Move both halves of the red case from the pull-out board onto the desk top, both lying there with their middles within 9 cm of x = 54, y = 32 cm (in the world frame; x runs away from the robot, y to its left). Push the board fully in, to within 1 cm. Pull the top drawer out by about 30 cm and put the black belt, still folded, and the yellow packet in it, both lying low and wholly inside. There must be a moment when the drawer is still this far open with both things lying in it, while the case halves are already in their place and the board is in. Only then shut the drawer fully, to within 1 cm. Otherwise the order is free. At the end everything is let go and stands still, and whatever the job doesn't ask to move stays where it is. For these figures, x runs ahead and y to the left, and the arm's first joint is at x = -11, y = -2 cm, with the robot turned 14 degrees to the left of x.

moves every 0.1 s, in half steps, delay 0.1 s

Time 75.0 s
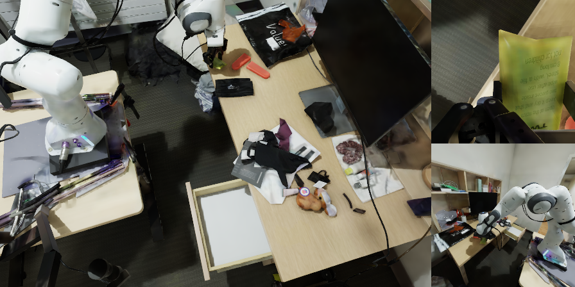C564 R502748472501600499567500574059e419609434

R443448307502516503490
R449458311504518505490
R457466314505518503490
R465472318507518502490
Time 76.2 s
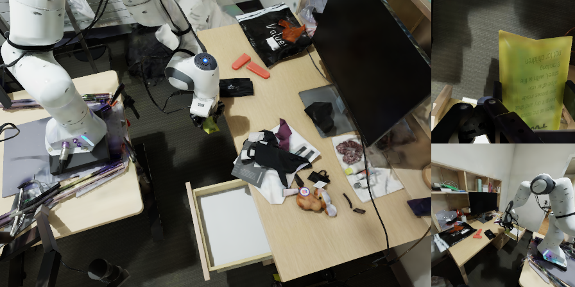C564 R495748387499600497589502546059e430591405

R505520340506518498490
R510530339503518498490
R518540340503518498490
R525546339502516499490
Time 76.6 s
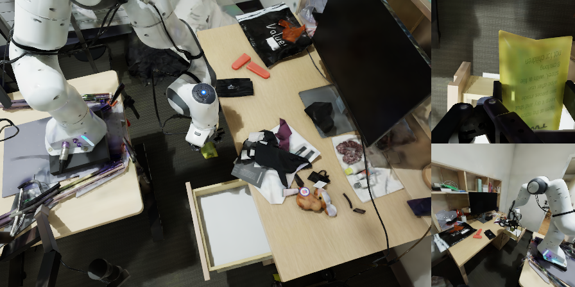C564 R495751361499600499594501534059e439593394

R531554340502514499490
R535560342502514499490
R539568346504508499490
R543574348e562588402
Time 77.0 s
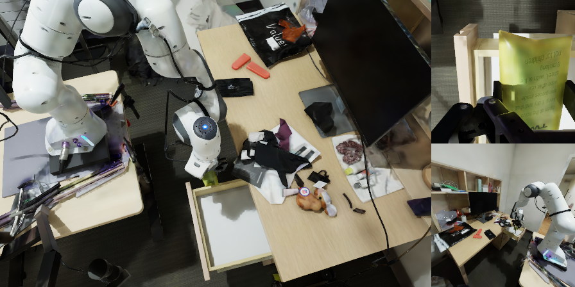C564 R497758335499600497597501524059e448601382

R548582352507498499490e557600398
R551588352507494499490
R555596357506492501490
R559604359503492500490
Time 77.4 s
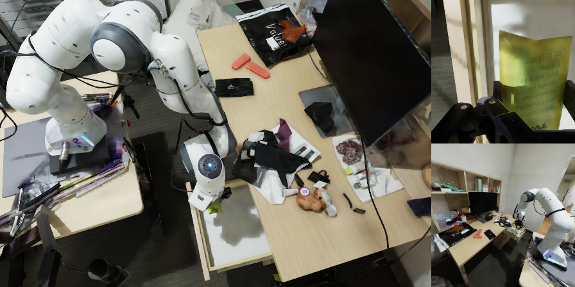C564 R501769312500600499598500521059e456615368

R565616369503490500490
R568626377503490500490
R572632394501490502490
R573632406501490502490
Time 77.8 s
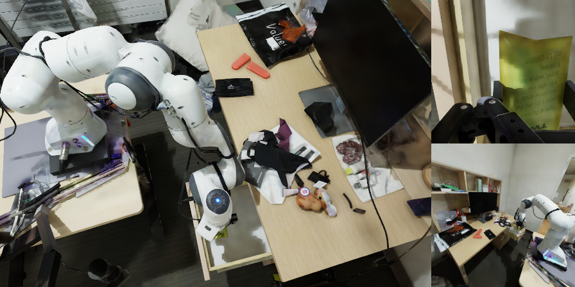C564 R508785293501600499598500520059e460634355

R563616435501492502490
R553600455501492502490
R540574473500494503490
R532552485500494503490
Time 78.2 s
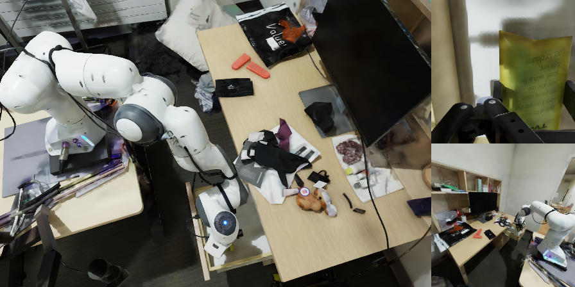C564 R514803284501600500598499522059e459655347

R525534490501494504490e483554478
R518524491499494506490e484540480
R514510492501494504490
R512500493
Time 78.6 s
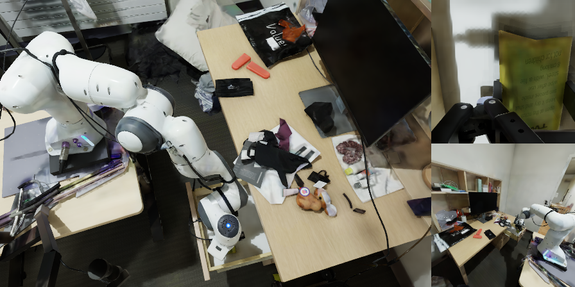C564 R516811283501600499597499523059e457665345

R511494494
R510490497
R507490499501496504490
R506490501501496504490
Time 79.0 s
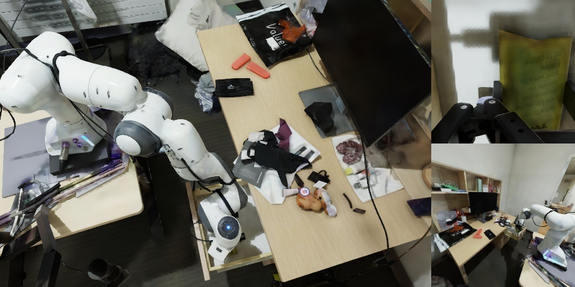C564 R516811282502600500597499523059e456666344

R504492499
R502494499
R499496498
hold
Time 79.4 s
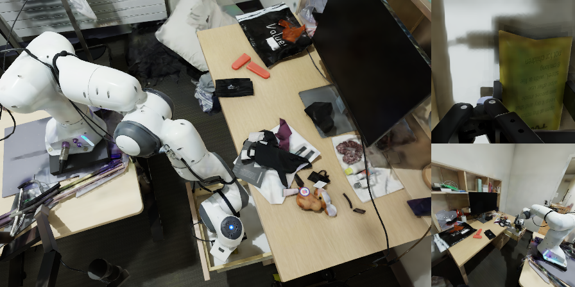C564 R517810282500600500597500524059e456666343

hold
hold
hold
R500498500498500501516
R500498500500500500516
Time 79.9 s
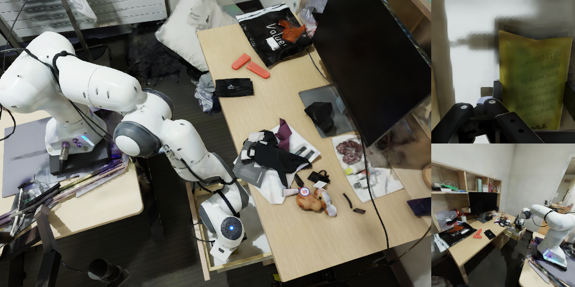C564 R517810282500600500597500524059e456666343

R498498501500500500516
R500498503500500500510
hold
hold
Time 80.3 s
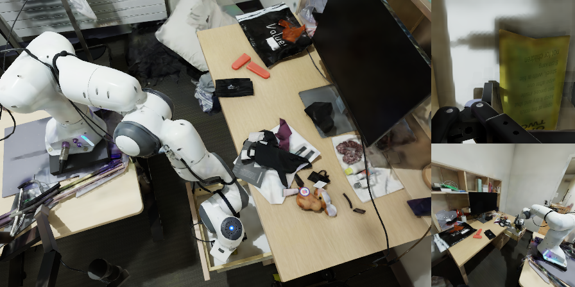C564 R517810282500600500597500524075e456666343

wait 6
R497474500
R498452501
R495406507
R490368513
